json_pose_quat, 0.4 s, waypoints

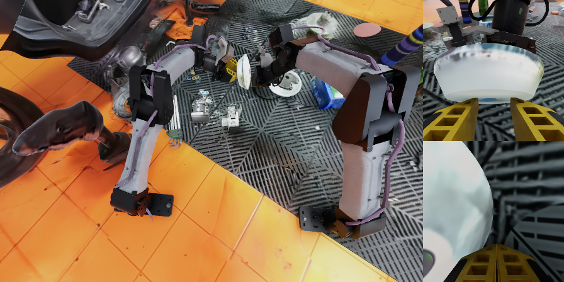R 511 -68 10, 21 39 -90, 28 -90 -33, 0. L 524 18 62, -8 -96 -27, -100 8 1, 35. Camera 73 59 560, 29 6 -95, 8 -100 -4
{"right": {"position": [0.511, -0.068, 0.010], "rotation": [0.185, -0.967, -0.117, -0.132], "gripper": 0.000}, "left": {"position": [0.524, 0.018, 0.062], "rotation": [0.447, 0.543, -0.583, 0.407], "gripper": 0.035}}

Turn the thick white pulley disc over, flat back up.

{"right": {"position": [0.520, -0.075, 0.014], "rotation": [0.183, -0.965, -0.115, -0.147]}, "left": {"position": [0.527, 0.027, 0.066], "rotation": [0.442, 0.550, -0.579, 0.408], "gripper": 0.034}}
